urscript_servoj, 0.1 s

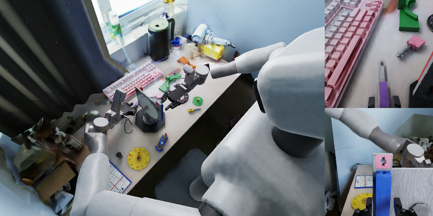R joints 57 54 -93 -86 67 -33 50, 367 -26 173, -2 100 -1, 100 2 0, 31. L joints -61 30 92 -55 -55 -6 -39, 545 31 29, 23 -83 -50, -96 -27 0, 25. Camera 91 256 798, 37 -36 -85, -69 -72 0
servoj([0.9883, 0.9361, -1.6293, -1.5091, 1.1760, -0.5679, 0.8704]) # right
rq_move(144) # right
servoj([-1.0599, 0.5290, 1.5976, -0.9681, -0.9556, -0.1049, -0.6878]) # left
rq_move(163) # left

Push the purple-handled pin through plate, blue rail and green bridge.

rq_move(146) # right
servoj([-1.0542, 0.5053, 1.5998, -0.9456, -0.9546, -0.1064, -0.6830]) # left
rq_move(161) # left
